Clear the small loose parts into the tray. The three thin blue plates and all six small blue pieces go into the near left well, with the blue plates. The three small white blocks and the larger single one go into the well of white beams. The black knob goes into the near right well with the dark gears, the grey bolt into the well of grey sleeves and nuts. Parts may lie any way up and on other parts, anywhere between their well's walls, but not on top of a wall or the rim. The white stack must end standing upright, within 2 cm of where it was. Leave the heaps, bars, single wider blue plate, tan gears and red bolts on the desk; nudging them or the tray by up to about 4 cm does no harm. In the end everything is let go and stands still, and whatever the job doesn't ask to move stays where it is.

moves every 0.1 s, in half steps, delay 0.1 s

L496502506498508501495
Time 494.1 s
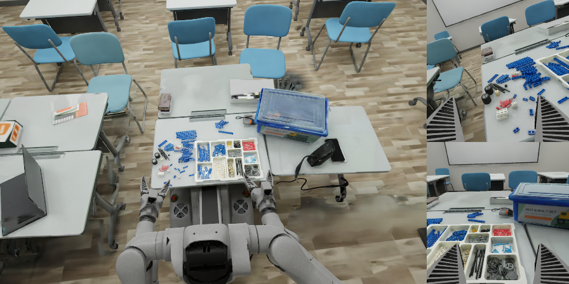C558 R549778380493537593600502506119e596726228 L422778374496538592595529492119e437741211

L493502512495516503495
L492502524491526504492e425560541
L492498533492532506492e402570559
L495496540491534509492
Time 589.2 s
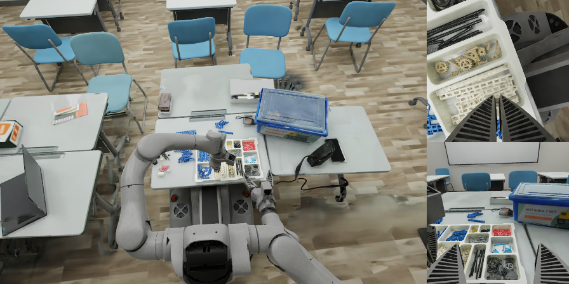C558 R549778380493537593600502506119e596726228 L500809394499600500469499405005e441676359

L502498495
L502498495
L500498496
L500500496
L500500496
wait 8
L500500500500500500514
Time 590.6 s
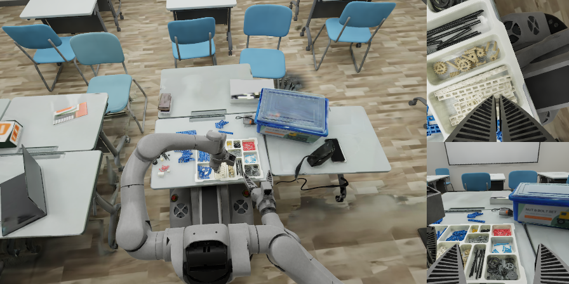C558 R549778380493537593600502506119e596726228 L500808394499600499469499405005e441676359

L500500500500500500511
L500500500500500500506
hold
hold
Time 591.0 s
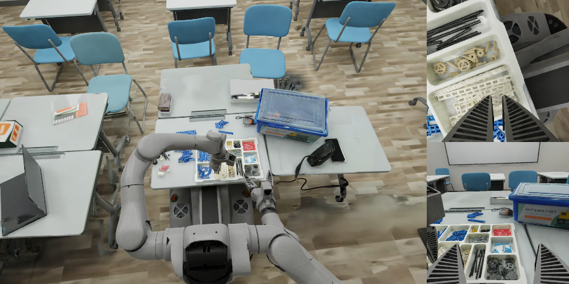C558 R549778380493537593600502506119e596726228 L500808394499600499469499405015e441676359

hold
L490490503
L481480503
L455482504501494502500
L436490505500490500500
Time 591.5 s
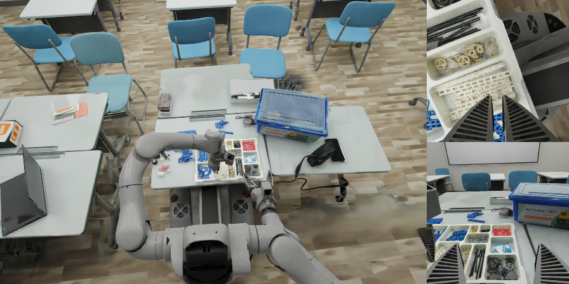C558 R549778380493537593600502506119e596726228 L497807394499600499470499405015e438675359

L444496508500490500500
L442496509500490500500
L432498507501488502500
L424498508501486502500
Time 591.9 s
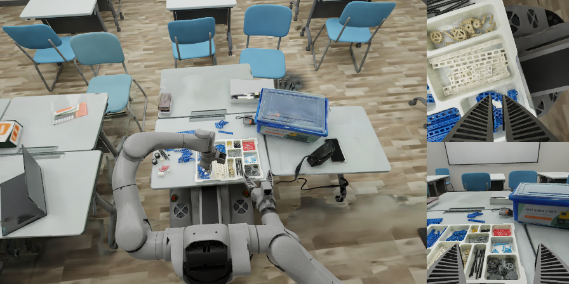C558 R549778380493537593600502506119e596726228 L486806394499600499476499403015e429673358

L424498508500486500500
L421498507500486500500
L423498507500486500500
L426498507500486500500
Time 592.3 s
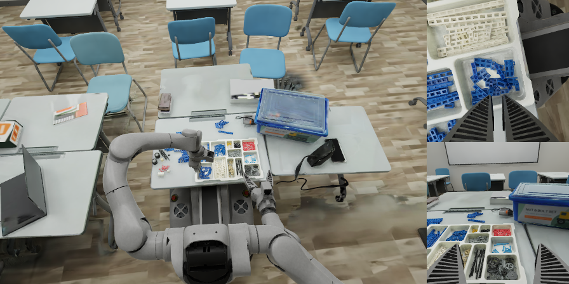C558 R549778380493537593600502506119e596726228 L471806395499600498485498401015e418671356

L424498508500486500500
L427496509502488499500
L427496511502488499500
L426496512503488501500
